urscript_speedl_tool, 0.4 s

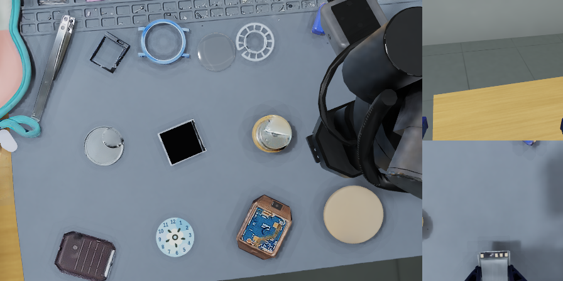R 190 665 13, 1 100 0, 93 -1 37, 22. L -218 490 229, 13 29 95, 99 -4 -12, 103. Camera 703, 8 100 1, 100 -8 0

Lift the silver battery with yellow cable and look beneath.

speedl(in_tool([-0.001, -0.002, -0.001, 0.00, 0.00, 0.00]), a=5) # right
rq_move(223) # right
speedl(in_tool([0.000, 0.000, 0.000, 0.00, 0.00, 0.00]), a=5) # left
rq_move(0) # left
